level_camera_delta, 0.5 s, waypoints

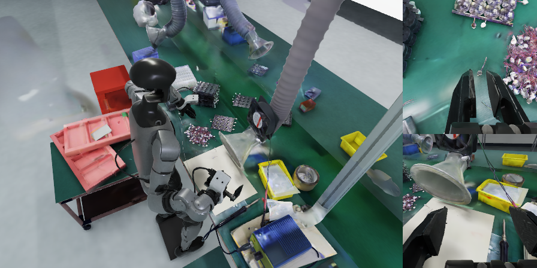R 101 729 440, 63 25 73, 75 3 -66, 80. L -39 860 896, 61 79 -2, -2 -1 -100, 17. Camera 892, 0 74 67, 100 0 0

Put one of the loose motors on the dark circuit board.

L500525498501500500499
